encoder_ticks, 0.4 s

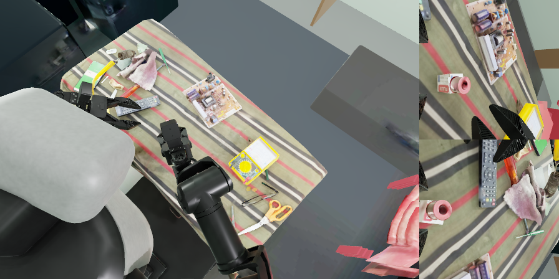R joints -23 -27 59 -124 -39 54 -12, 331 133 89, 39 68 -63, 87 -50 0, 41. L joints 46 26 23 -123 12 10 -47, 300 265 84, 62 -60 -50, -70 -71 -1, 55. Camera 151 -199 946, 27 23 -94, 65 -76 0
1787,1743,2723,640,1606,2665,1907,41,2568,2339,2308,646,2179,2162,1518,55

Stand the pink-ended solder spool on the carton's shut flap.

1798,1717,2692,575,1573,2701,1890,42,2568,2339,2308,646,2179,2162,1518,56
